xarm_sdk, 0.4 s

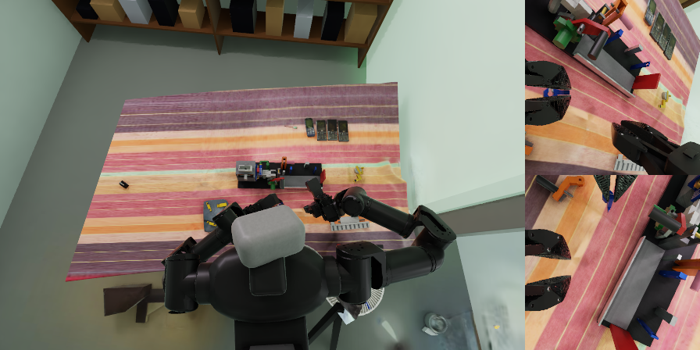R 271 -217 97, 24 12 -96, 42 -91 -1, 23. L 288 -83 103, 29 -64 -71, -92 -40 -1, 6. Camera 66 0 1286, 30 0 -96, -5 -100 -2
right.set_servo_cartesian([271.1, -217.2, 96.6, -179.5, -15.4, 24.5])
right.set_gripper_position(211)
left.set_servo_cartesian([287.6, -82.8, 103.4, -178.8, -44.7, -67.4])
left.set_gripper_position(60)

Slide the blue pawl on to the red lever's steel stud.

right.set_gripper_position(217)
left.set_servo_cartesian([287.7, -83.5, 106.9, -179.0, -45.1, -67.4])
left.set_gripper_position(0)
